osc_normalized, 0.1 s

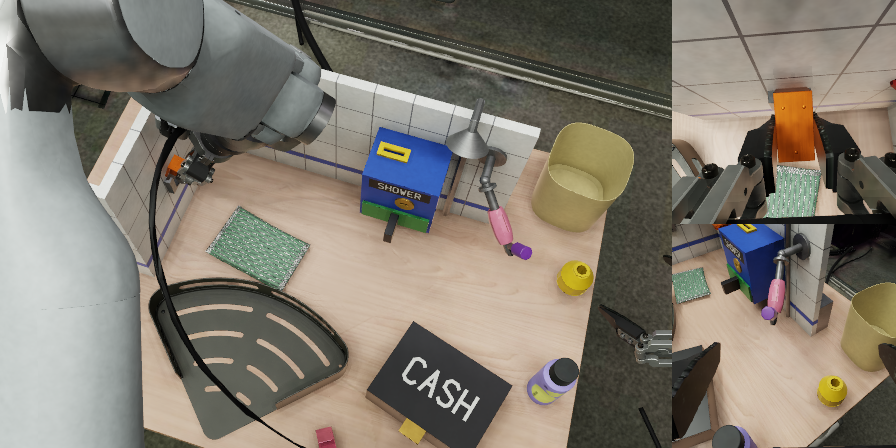R 454 -143 252, 50 71 -50, 82 -57 0, 100. L 473 429 143, 0 49 -87, 100 0 0, 22. Camera 83 78 994, 41 14 -90, 32 -95 0

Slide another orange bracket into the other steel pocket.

[0.000, 0.000, 0.000, 0.000, 0.000, 0.000, -1.00, 0.002, 0.008, 0.014, 0.000, 0.000, 0.000, 0.65]
